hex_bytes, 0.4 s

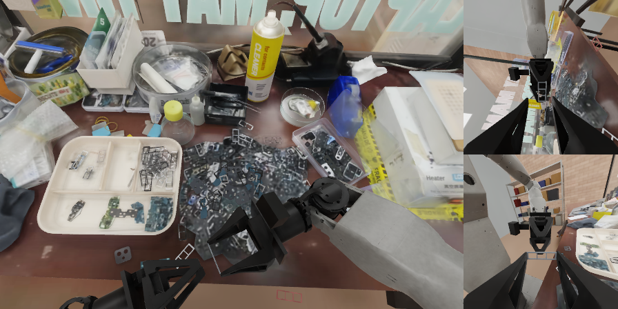R 2 439 40, -90 0 -44, -44 18 88, 51. L -37 437 18, 89 0 45, 8 99 -15, 40. Camera 586, 4 89 45, 100 -5 0

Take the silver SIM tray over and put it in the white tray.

8008008008008008008F37F482C9438008008008FE
